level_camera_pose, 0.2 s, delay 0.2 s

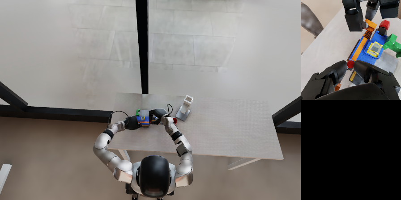R 16 1118 458, -53 81 -24, -49 -6 87, 11, tips -10 74 126, -10 93 123, -47 42 59. L -104 1144 441, -1 92 39, 100 0 1, 15, tips 5 72 123, 6 94 128, 45 42 56. Camera 1254, 1 88 48, 100 -1 0
R504780364447581476451494587011t500500500i500500500m500500500 L474786360499592539600500501015t500500500i500500500m500500500

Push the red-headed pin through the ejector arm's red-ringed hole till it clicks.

R504782364447581476451494587000 L474786360499592539600500501000i500501500
